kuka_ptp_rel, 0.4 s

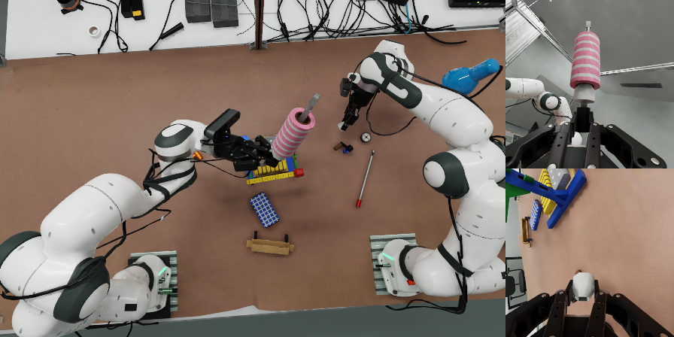R joints 3 51 8 -74 17 90 -64, 555 -339 74, -60 32 -73, 69 -25 -68, 36. L joints -7 12 -23 -122 -107 80 100, 353 9 508, -39 -81 44, -67 58 47, 23. Camera 237 72 1203, 14 -1 -99, -7 -100 0

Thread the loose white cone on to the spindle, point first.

R: PTP_REL {A1 -10.70, A2 -9.90, A3 7.54, A4 -23.66, A5 8.69, A6 11.40, A7 -33.45}
R: GRIP(0.3)
L: GRIP(0.0)
